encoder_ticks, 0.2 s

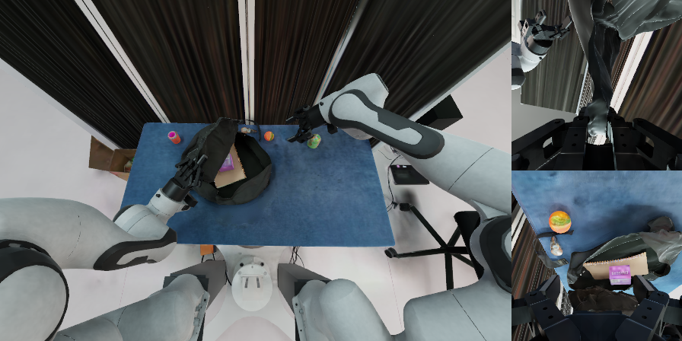R joints 118 -53 -108 -109 -10 130 50, 619 -124 196, -2 66 -75, -100 -3 1, 80. L joints 21 3 0 -167 -125 82 -68, 451 190 256, 79 -57 23, 61 75 -25, 11. Camera 187 1 848, 36 0 -93, 4 -100 1
3391,1448,819,805,1936,3523,2621,80,2285,2082,2049,142,630,2981,1274,11

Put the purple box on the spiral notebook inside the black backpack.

3391,1448,819,805,1936,3523,2621,80,2279,2103,2038,135,617,2955,1353,25
